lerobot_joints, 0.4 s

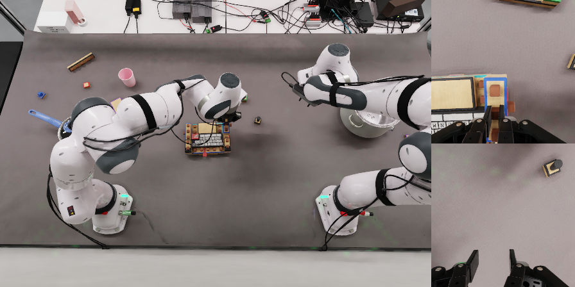R joints 3 -6 15 -142 1 135 -120, 436 -379 173, 0 0 -100, 67 74 -1, 44. L joints -69 27 14 -105 -7 131 -53, 350 -10 120, 0 1 -100, 2 -100 -1, 14. Camera -154 26 1214, 34 1 -94, 1 -100 -1
{"right_j1.pos": 3.1, "right_j2.pos": -6.5, "right_j3.pos": 15.2, "right_j4.pos": -142.1, "right_j5.pos": 1.5, "right_j6.pos": 135.4, "right_j7.pos": -119.6, "right_grip.pos": 50, "left_j1.pos": -69.4, "left_j2.pos": 27.5, "left_j3.pos": 13.9, "left_j4.pos": -105.1, "left_j5.pos": -7.5, "left_j6.pos": 131.0, "left_j7.pos": -53.0, "left_grip.pos": 15}

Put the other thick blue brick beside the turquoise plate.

{"right_j1.pos": 3.1, "right_j2.pos": -6.5, "right_j3.pos": 15.2, "right_j4.pos": -142.1, "right_j5.pos": 1.5, "right_j6.pos": 135.4, "right_j7.pos": -119.6, "right_grip.pos": 49, "left_j1.pos": -70.0, "left_j2.pos": 28.7, "left_j3.pos": 14.0, "left_j4.pos": -103.4, "left_j5.pos": -7.9, "left_j6.pos": 130.3, "left_j7.pos": -55.1, "left_grip.pos": 0}
